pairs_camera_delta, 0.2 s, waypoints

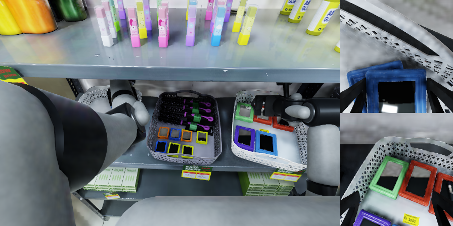R 352 -33 616, 1 -14 99, 100 -1 -1, 89. L -214 -51 785, -14 39 91, 93 -25 25, 73. Base. Camera 547, 0 -70 -72

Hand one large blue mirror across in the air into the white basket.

R: position x=+0 y=+0 z=+0 rotation rx=+0.0 ry=+0.1 rz=+0.0 | L: position x=+1 y=+1 z=-3 rotation rx=-0.8 ry=+0.2 rz=-0.6 grip=-18 | base forward=+0 left=+0 turn_left=+0.0
